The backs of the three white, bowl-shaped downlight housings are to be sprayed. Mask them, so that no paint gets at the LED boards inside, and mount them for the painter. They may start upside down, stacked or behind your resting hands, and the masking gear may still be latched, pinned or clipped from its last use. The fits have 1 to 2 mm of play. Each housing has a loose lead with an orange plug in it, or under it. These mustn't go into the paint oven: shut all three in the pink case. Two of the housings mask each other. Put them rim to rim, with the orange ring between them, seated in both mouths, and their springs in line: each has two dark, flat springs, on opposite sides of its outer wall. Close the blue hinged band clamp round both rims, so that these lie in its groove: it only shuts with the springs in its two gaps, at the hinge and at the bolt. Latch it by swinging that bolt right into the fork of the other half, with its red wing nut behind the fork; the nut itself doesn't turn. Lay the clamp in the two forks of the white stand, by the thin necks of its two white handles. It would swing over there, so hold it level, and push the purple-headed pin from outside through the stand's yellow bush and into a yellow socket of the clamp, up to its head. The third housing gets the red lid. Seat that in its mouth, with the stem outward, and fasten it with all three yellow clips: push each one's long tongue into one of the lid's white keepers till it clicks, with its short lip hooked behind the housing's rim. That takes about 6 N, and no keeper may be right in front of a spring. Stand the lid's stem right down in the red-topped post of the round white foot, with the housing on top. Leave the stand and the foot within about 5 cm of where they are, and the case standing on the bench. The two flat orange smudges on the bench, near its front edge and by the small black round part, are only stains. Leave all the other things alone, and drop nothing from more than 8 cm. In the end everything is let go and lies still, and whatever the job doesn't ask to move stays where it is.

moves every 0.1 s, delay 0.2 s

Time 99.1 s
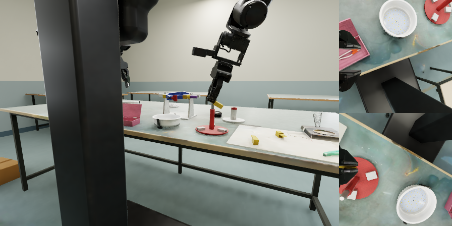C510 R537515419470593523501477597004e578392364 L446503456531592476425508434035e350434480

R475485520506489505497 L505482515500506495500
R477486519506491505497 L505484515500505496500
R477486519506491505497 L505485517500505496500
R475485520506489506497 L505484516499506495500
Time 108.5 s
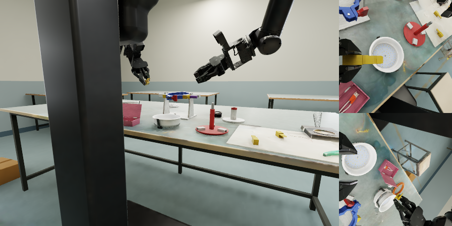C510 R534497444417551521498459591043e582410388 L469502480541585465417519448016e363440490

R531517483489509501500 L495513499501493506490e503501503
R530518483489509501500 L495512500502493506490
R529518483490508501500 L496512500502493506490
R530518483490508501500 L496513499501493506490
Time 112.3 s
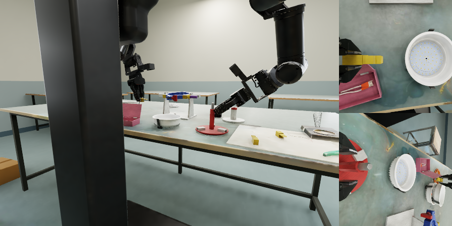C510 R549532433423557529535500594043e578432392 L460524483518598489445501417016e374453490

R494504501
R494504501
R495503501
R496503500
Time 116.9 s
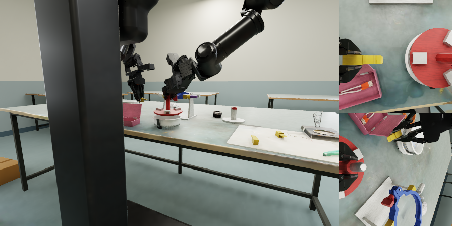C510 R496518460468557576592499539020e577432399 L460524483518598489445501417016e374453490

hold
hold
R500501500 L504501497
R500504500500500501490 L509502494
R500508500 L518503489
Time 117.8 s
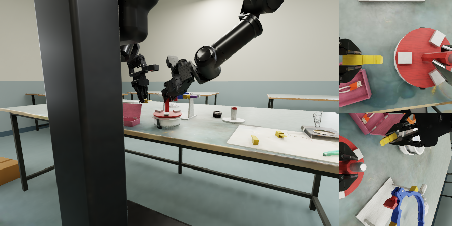C510 R496522460468557576592500539020e576434400 L468526477518598489445501417016e383458490

R499505500 L503522497
R499502500 L499516499
L499512500
L500512500
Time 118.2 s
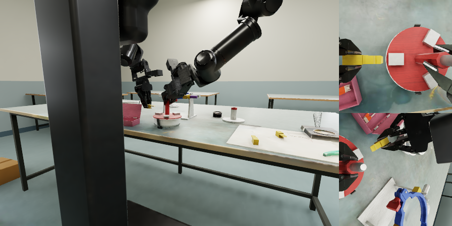C510 R496524460468556576592500539020e575436400 L470534476518598489445501417016e386462488

L500512500
L501509500
L501506501
L501504501
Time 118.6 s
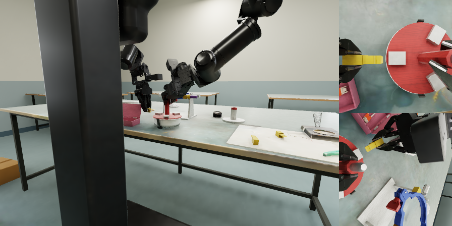C510 R496524460468556576592500539020e575436400 L470538476518598489445500417016e386463487

L501503501
L501504501
L500505501
L500505501
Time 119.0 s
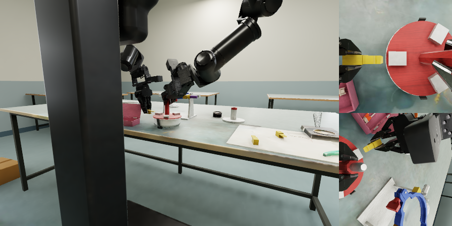C510 R496524460467556576592500539020e575436400 L470540476518598489445501417016e386464486

L500503501
hold
hold
hold
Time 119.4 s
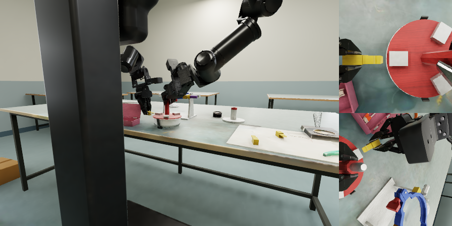C510 R496524460467556576592500539020e575436400 L470541476518598489445501417016e386464486

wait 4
L501502499
L502503499
L505503497
L507502496
L507502495
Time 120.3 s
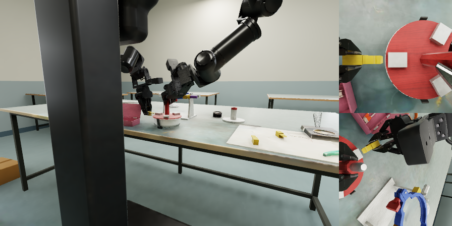C510 R496524460467556576592500539020e575436400 L472542475518598489445501416016e387465485

L507501495
L508500495
L509500495
L509500495
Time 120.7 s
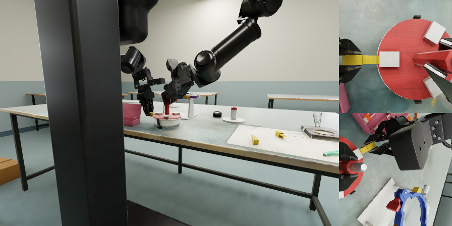C510 R496524460467556576592500539020e575436400 L475542473518598489445501416016e391467485

L509500495
L508500495
L507500496
L505500497
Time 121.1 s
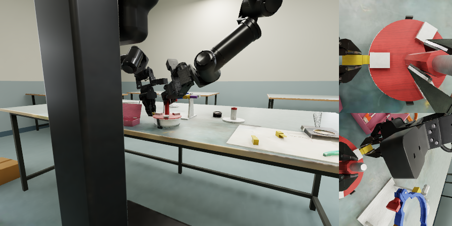C510 R496524460467556576592500539020e575436400 L478542472518598489445501416016e393468485

L504500498
L504500498
L502499499
L501499500
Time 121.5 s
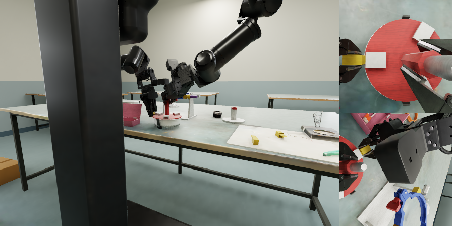C510 R496524460467556576592500539020e575436400 L478542471518598489446500416016e395468484

L499499501
L497499502
L498499501
Le499503497
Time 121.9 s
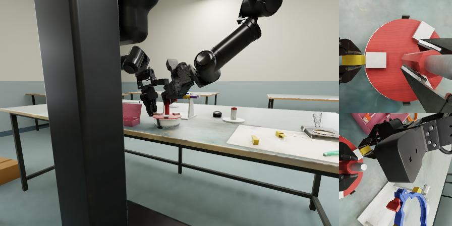C510 R496524460467556576592500539020e575436400 L478542471518598489445500417016e394468484

hold
hold
hold
hold
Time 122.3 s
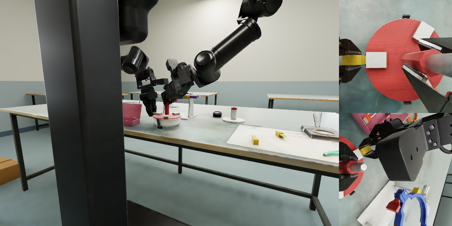C510 R495524460467556576592500540020e575436400 L478542471518598489445501417016e394468484

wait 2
L501499500
R501500501
R501499501499501500520 L501499500500500500518
R501499500499501500520 L501499500500500500518
R500498501500500500518 L501498500500500500516
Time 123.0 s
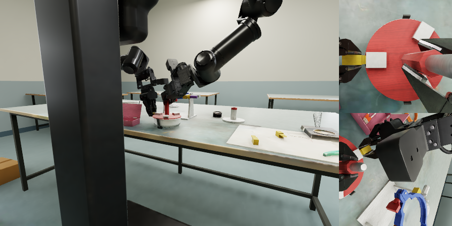C510 R496525459468558575592500539028e575436400 L478542471518598489445500416023e394468484

R498493503502499501506 L501497500500500500505
R502487496 L500488501
R505482488 L498479502
R511482481501501501500 L499476502500500498500
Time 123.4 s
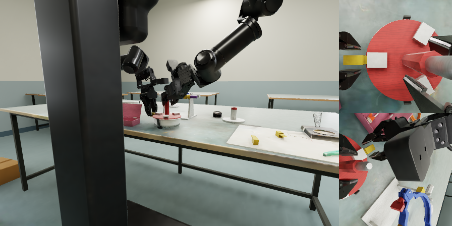C510 R497524456468558575592500539039e577434396 L478539471518598488446500416033e393468485

R516484477500503501500 L500478500499500496500
R514488483 L500484499498500496500e490500497
R516494485499504500495 L501491497497499496512e488503492
R521498483498506500495 L503495494496498494512
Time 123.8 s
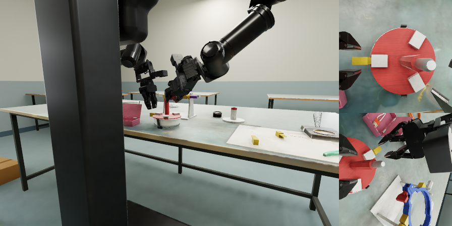C510 R503520447471560575593501536039e579429386 L478531472522597487446501416034e390467485

R525501480497507500500 L504494494496498493508
R525502481497507501500e500490462 L503495495496498493500
R526503482497507501500e498490461 L504495495496499493500
R527504481497507500500 L503496495496499494500
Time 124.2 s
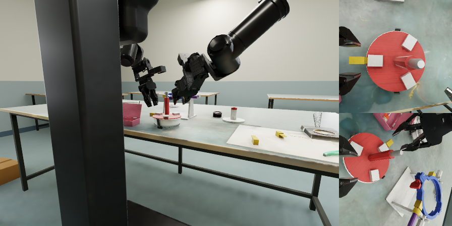C510 R513523437478565573596503527035e580425374 L480529470532593483448502415044e385468481

R518501490499504499500 L502497496497499496500
R518501491499505499500 L502497496497498496500
R522502487499506500500 L504496495497498494500
R528505481497507500500 L504495495496498493500
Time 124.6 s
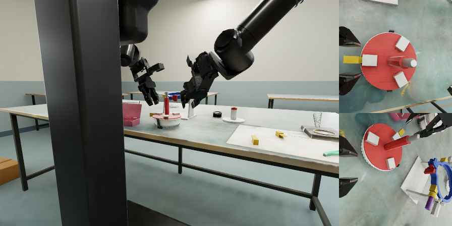C510 R522525429484569571598504519035e578422361 L481527469539590480450502413044e381468478

R519501491499505500500 L501497496497499496500e492496501
R520500493500506499500 L501497497498499496500e493494504
R524502488499506500500 L504495497498499494500
R529505482497507499500 L505495496496499493500
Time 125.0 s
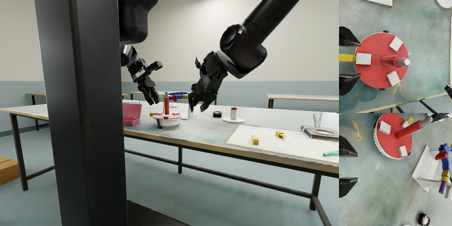C510 R529527423489571569599505512035e573420349 L482526468545586477452502413044e378468476

R522500494500506498500 L502498496497499496500
R522500493500505499500 L501498498498498497500e494493505
R525503486498506499500 L503496496497499495500e492491507
R531506480496508498500 L504494498497499493500
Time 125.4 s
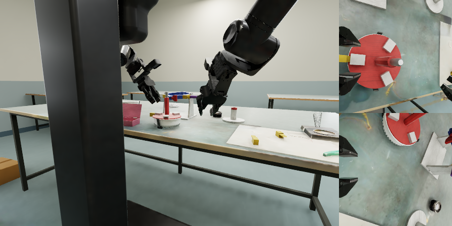C510 R538531414495575566600505502035e564418335 L484524466553581474454502411044e374467475

R519502490499504499500 L502497498498499496500
R520502490499504499500 L501499497497499497500e495492506
R525503486498506499500 L504496496496498494500e493490508
R530505481497507499500e485496485 L504496499497498494500
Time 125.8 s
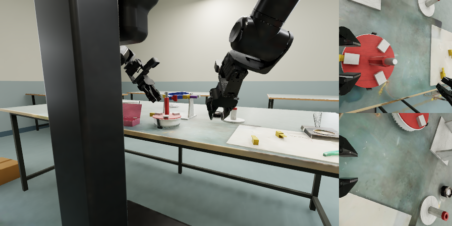C510 R545533408500578562600505494035e560416329 L486522464558576471455501411044e372465476

R520502490499504499500e489499489 L502498497498499497500
R522502492499505498500 L502498496498499496500
R526503489498505499500 L503496496497499494500e494489508
R531505483497506499500 L502497496496498494500e494486511
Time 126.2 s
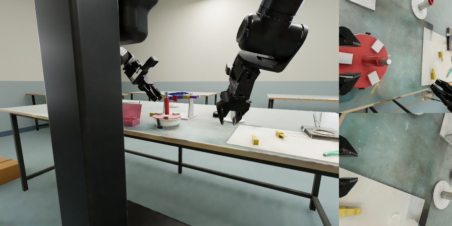C510 R555536399506582557599504484035e556415325 L488519463566569470457502410044e370462478

R522502490498504498500 L501499500498499497500
R518501492499504498500e493501494 L502498497498499497500
R519501493499504499500e492502494 L503497497498499496500
R520502493499504499500 L501498497497499496500e498492507
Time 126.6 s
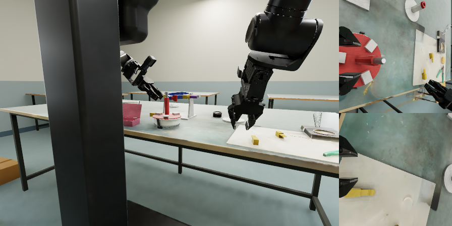C510 R562538392509585553598503478035e554414324 L489518463570565469458502409044e368459480

R518500497500503498500 L500499498498499497500e499490510
R515499498 L500500500499500498500
R512499500500501499500 L501499498
R511498502 L500500499499499499500
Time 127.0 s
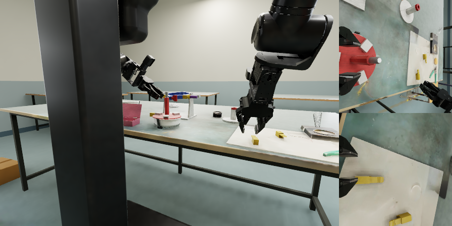C510 R567540387512586549596502473035e552415322 L490517462573560468459501409044e367457481

R509498503501501499500 L500499498
R508498503 L500500498e501495506
R508498503 L500500498499500499500e501494507
R507498503501500499500 L500500499
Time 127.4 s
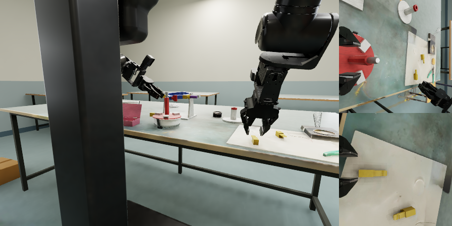C510 R570541385513587548596502471035e552415322 L490517461574559468460501408044e367457481

R507498503 L500501500499499499500
R507497504501501498500
R506497505
R504497507
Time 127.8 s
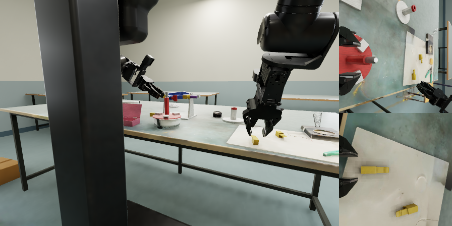C510 R572542384514587547595501469035e552415322 L491516462575557468460501408044e368456483

R503496508
R503496508
R503496507
R503497507
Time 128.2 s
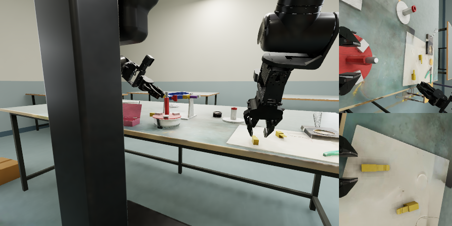C510 R572541384515587547595501469035e552415322 L490517461575557468460501408044e367456482

R503497507
R503497507
R503497507
R503497507
R502497505
R502498504
R501499503
R500499502
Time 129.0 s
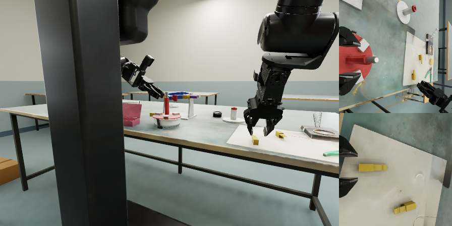C510 R572541385515587548595500469035e552415322 L490517461575557468460501408044e367456482

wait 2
R500502503 L502501499
R501504504 L504503498
R502510507 L510507495
R503514508 L513509494
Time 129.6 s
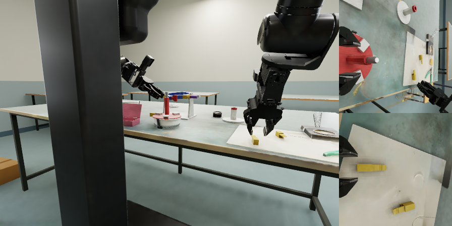C510 R573542386515587548595500469035e554416323 L491518461575557468460500408044e369457482

R502511507 L511507494
R502509506 L509506496
R502508505 L508505497e509502505
R502507505 L507504497e508501505
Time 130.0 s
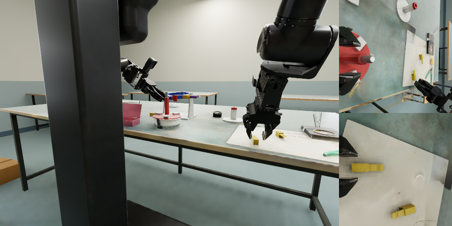C510 R573547388515587548595500469035e556420326 L495521459575557468461500408044e372460482

R502506504 L507502498
R501505504 L506502499
R501504504 L505502500
R501504503 L505502500
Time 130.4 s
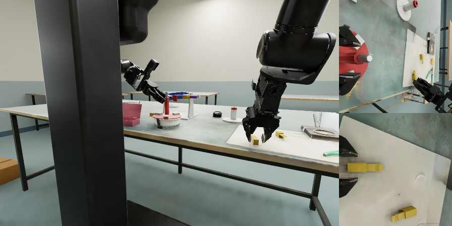C510 R574549390515587548595500469035e557422327 L497522458575557468460500408044e374461483

R502504503 L506501499
R502504503 L506501499
R501502503500499500465 L504500500500500499460
R500501501500499500465 L502499500500500499460
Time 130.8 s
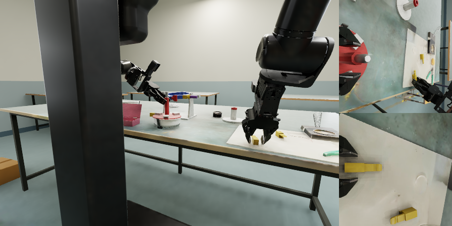C510 R574550391515586548595500469035e557423328 L498523457575557467460500408044e376462482

R500500500500500500476 L501500500500501500468
R500500500500500500485 L500500500500501500481
R500500500500500500485 L501500500500501500481
R500500500500500500485 L501500500501500500481
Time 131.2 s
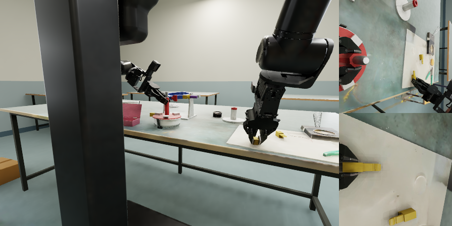C510 R574551391515586548595500470016e558424328 L499523457576557467460500408020e376462482

L500500500
hold
hold
hold
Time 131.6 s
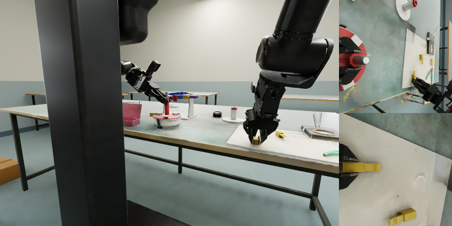C510 R574551391515586548595500470016e558423328 L499523457576557468460500408020e376462482

R498494500
R497488501
R484484505500499501490
R473484509500498501490
R476489507 L500501500
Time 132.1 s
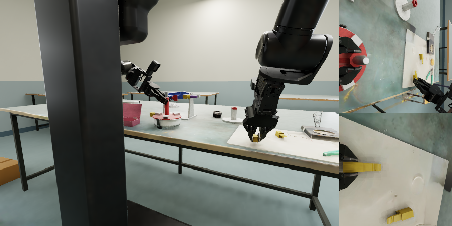C510 R572547392515586548595500470016e558421328 L499523457576557468460501408020e376462482

R476494508500497500490
R470497510500497500490
R462497513500497501490e496506498
R474498509e495506496
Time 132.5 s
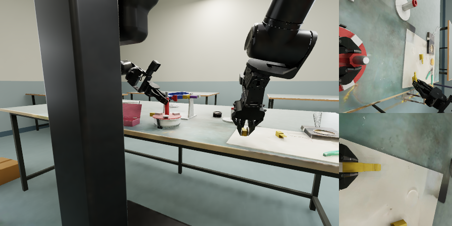C510 R562544396513586548596500473016e557419327 L499523457576557468460501408020e376462482

R476497511501498501490
R471498512501497500490
R463497515501496501490
R475498510
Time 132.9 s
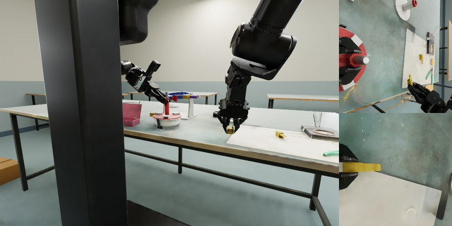C510 R549543400511587549597500477016e557422327 L499523457576557468460501408020e376462482

R476497511500498500490e495510497 L500501500
R470498512500498500490e491515496
R463496517501497501490
R476497512
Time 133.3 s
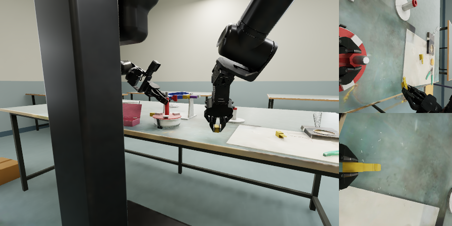C510 R537542404510587548598500481016e556426327 L499523457576557468460501408020e376462482

R476496512501498501490
R470497512501498500490
R464496516501497500490e481523493
R475497512
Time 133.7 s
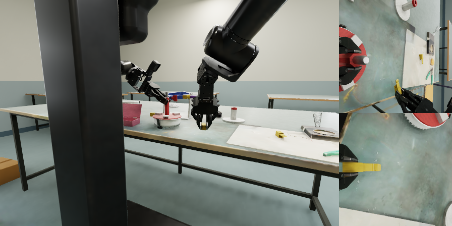C510 R528541408508587549599500483016e552431326 L499523457576557468460501408020e376462482

R477496513502499501490
R471497513501498500490
R463496515501497501490
R475497512
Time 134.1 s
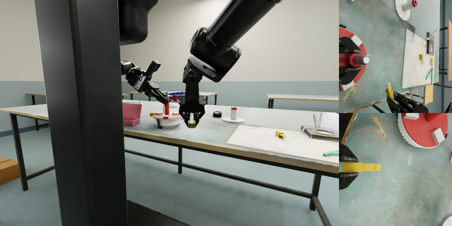C510 R517541412507587549599499487016e546439325 L499523457576557468460501408020e376462482

R476497512501498501490
R472497512
R469496514501498501490
R475497512
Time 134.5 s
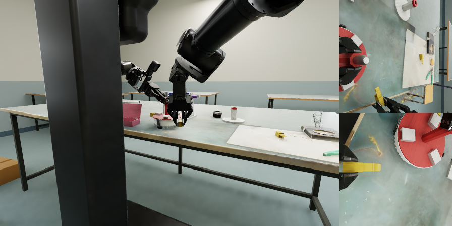C510 R505540417505587550600500490016e539447326 L499523457576557468460501408020e376462482

R481498511501498500490e483516502
R484499510
R487500509
R491500508
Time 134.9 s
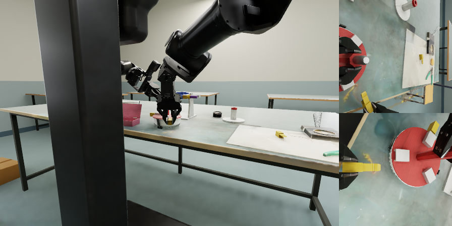C510 R498540420504587550600500492016e534453326 L499523457576557468460501408020e376462482

R493500505
R494500504500499500490
R495501503
R497500503
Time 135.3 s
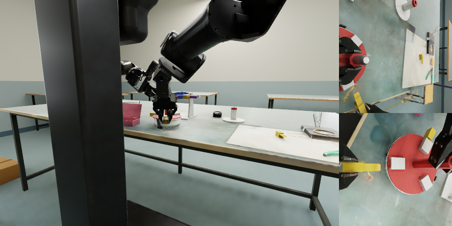C510 R495540422503586550600500493016e531456327 L499523457576557468460501408020e376462482

R498501503
R498502505
R499503505
R499502503
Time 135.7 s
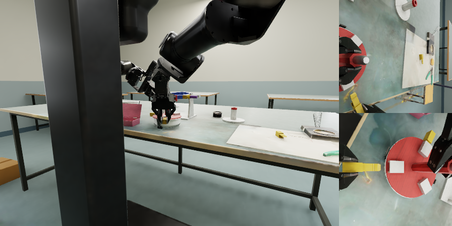C510 R494540424503586550600500493016e530457328 L499523457576557468460501408020e376462482

hold
hold
hold
hold
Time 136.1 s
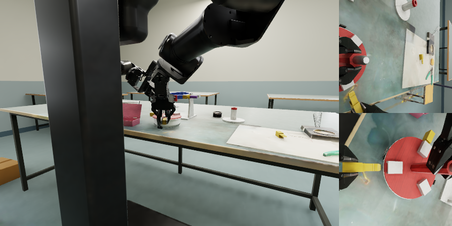C510 R494541425503586550600500493016e529459329 L499523457576557468460501408020e376462482

R500500503
R500500504499501500490
R500500507
R501500511499501500490
R502500512
R502499512
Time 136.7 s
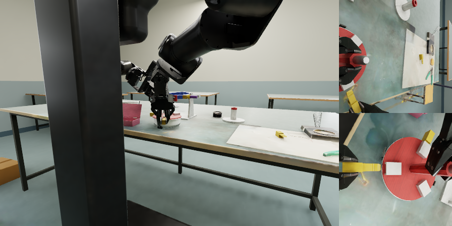C510 R493541427503587549600501493016e528461331 L499523457576557468460501408020e376462482

R502500511
R503500511
R502500512
R501500511
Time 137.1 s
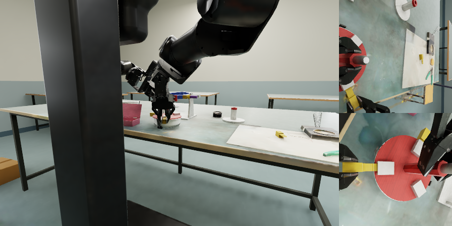C510 R494541431504587548600500492016e526465334 L499523457576557468460501408020e376462482

R501499511
R501498510
R501498508
R501499506
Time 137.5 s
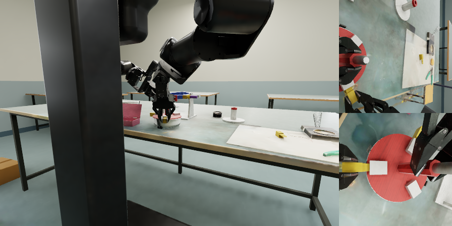C510 R494541434504588548600500493016e525467336 L499523457576557468460501408020e376462482

R501499505
R500498503
R500498501
R500498499
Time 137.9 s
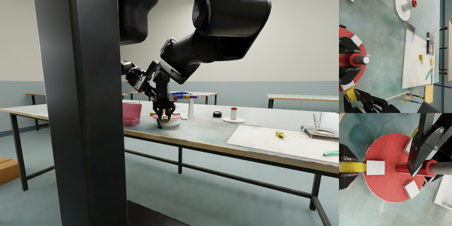C510 R494541435504588548600500493016e525467336 L499523457576557468460501408020e376462482

R500498497
R500498498
hold
hold
